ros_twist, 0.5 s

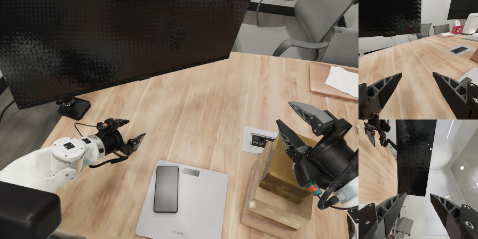R 380 -354 441, 77 63 -5, 10 -5 99, 56. L 444 54 152, 80 -38 -46, -46 -89 -6, 74. Camera 33 -205 839, 57 14 -81, 24 -97 0

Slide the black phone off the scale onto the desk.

right_twist: {linear: {x: 0.007, y: -0.075, z: -0.025}, angular: {x: 0.00, y: 0.04, z: -0.12}}
right_gripper: {position: 0.052}
left_twist: {linear: {x: -0.015, y: -0.129, z: -0.052}, angular: {x: 0.17, y: 0.42, z: -0.51}}
left_gripper: {position: 0.071}
